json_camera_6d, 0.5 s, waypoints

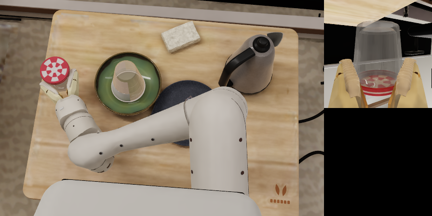R -293 -84 1296, -39 -74 55, -91 39 -12, 78. Camera 1333, 0 -29 -96
{"arm": {"position": [-0.293, -0.084, 1.296], "rotation": [0.129, 0.551, 0.824, -0.913, 0.390, -0.118], "gripper": 0.078}}

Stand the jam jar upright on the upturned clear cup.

{"arm": {"position": [-0.289, -0.086, 1.288], "rotation": [0.132, 0.548, 0.826, -0.907, 0.404, -0.123], "gripper": 0.038}}
